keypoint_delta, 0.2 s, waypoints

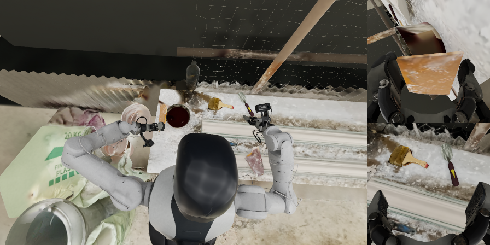R 419 929 366, -16 57 81, 98 0 20, 120. L -139 1099 330, 85 49 17, -51 86 8, 87. Camera 1172, 1 95 32, 100 -1 0

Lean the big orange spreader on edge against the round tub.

L496513506508488497493516499
